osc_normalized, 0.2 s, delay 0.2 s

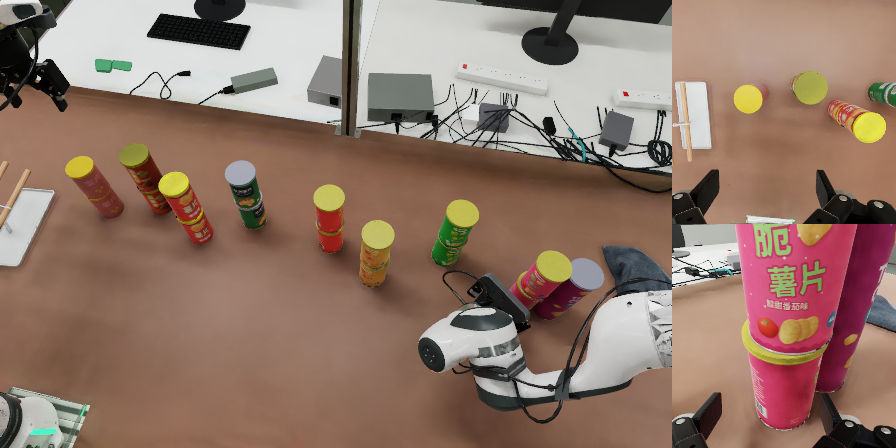R 503 -494 52, 64 -60 -48, -68 -73 1, 88. L 541 525 444, -7 0 -100, 9 -100 0, 88. Camera 34 -155 1083, 49 10 -86, 20 -98 0

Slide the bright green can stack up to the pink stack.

[0.041, 0.148, 0.022, -0.001, -0.001, 0.230, -1.00, 0.000, 0.000, 0.000, 0.000, 0.000, 0.000, -0.99]
